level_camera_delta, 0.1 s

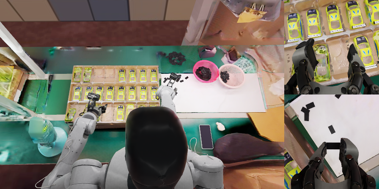R 227 1166 527, 32 81 49, 85 -2 -52, 27. L -260 1096 389, 15 67 73, 98 0 -19, 65. Camera 1281, 1 92 39, 100 -1 0

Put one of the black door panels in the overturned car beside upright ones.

R499497502501500500473 L499500500500500500499
